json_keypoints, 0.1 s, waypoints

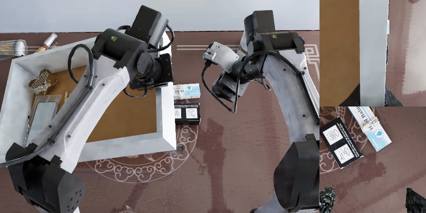R 377 -167 173, 23 33 -92, 83 -55 1, 73. L 365 -8 223, 26 -31 -91, -2 -95 32, 14. Camera -4 -1 860, 42 0 -91, -5 -100 -2
{"right": {"points": [348.7, -206.9, 283.0, 337.5, -141.7, 172.5, 415.5, -193.1, 173.8]}, "left": {"points": [334.3, 29.0, 332.3, 364.9, -24.7, 228.0, 365.5, 7.8, 217.1]}}

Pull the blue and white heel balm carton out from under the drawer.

{"right": {"points": [371.3, -192.4, 270.0, 351.0, -127.7, 161.1, 434.4, -163.7, 162.1]}, "left": {"points": [321.1, 55.4, 380.7, 357.8, -1.5, 281.1, 358.8, 16.8, 273.1]}}
